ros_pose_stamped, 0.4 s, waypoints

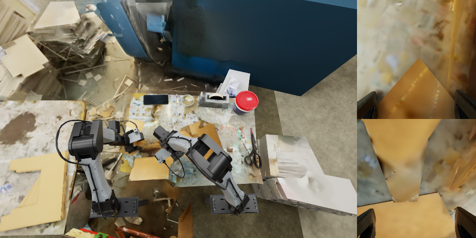R 272 3 75, 7 -1 -100, 79 61 5, 73. L 340 209 15, 16 -56 -81, -95 -31 2, 74. Camera 39 -18 1065, 39 -1 -92, -3 -100 0
right_pose: {position: {x: 0.2719, y: 0.0027, z: 0.0755}, orientation: {x: 0.442, y: 0.897, z: 0.011, w: 0.032}}
right_gripper: {position: 0.0732}
left_pose: {position: {x: 0.3404, y: 0.2094, z: 0.0149}, orientation: {x: 0.772, y: -0.557, z: 0.241, w: 0.190}}
left_gripper: {position: 0.0738}

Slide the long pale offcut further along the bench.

right_pose: {position: {x: 0.2643, y: -0.0054, z: 0.0774}, orientation: {x: 0.434, y: 0.900, z: -0.009, w: 0.024}}
right_gripper: {position: 0.0738}
left_pose: {position: {x: 0.3410, y: 0.2244, z: 0.0140}, orientation: {x: 0.745, y: -0.591, z: 0.238, w: 0.198}}
left_gripper: {position: 0.0878}
